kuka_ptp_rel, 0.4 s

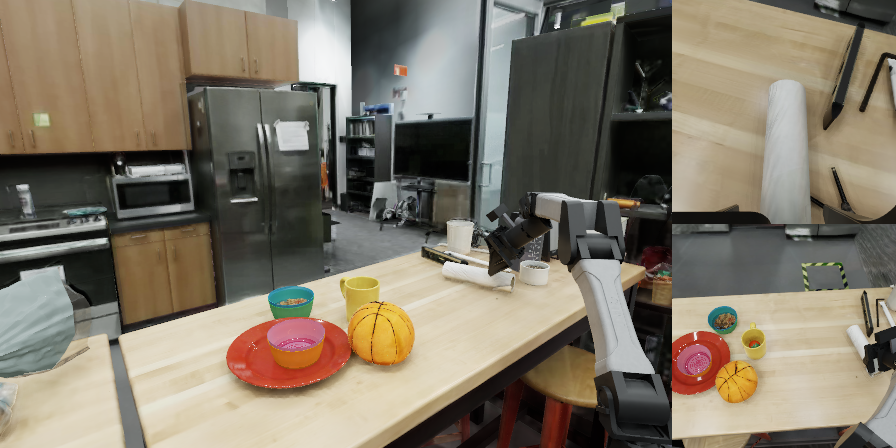R joints -46 136 132 -55 -39 -51, 440 -340 66, 73 15 -67, 26 -96 7, 74. Camera -127 638 458, 79 -57 -23, -59 -81 -2

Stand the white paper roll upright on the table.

PTP_REL {A1 1.23, A2 1.64, A3 -0.75, A4 3.31, A5 0.79, A6 1.34}
GRIP(73.9)
